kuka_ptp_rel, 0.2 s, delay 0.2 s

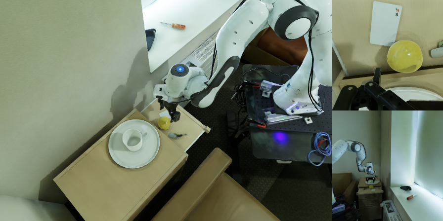R joints -6 40 16 -112 -13 160 -23, 635 138 260, 13 11 -99, -65 76 0, 88. Camera 602 620 1266, 3 -45 -89, -100 -8 0

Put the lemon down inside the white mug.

PTP_REL {A1 0.99, A2 3.51, A3 -0.97, A4 2.28, A5 -1.01, A6 1.26, A7 0.65}
GRIP(88.0)
